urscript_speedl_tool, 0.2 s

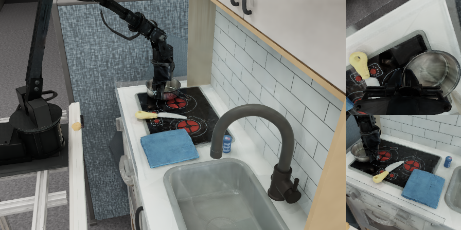R -35 459 811, -1 100 0, 22 0 98, 6. Camera 553, 0 54 84, 100 0 0

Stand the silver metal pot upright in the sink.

speedl(in_tool([0.011, -0.017, -0.045, 0.00, -0.02, -0.01]), a=5)
rq_move(255)
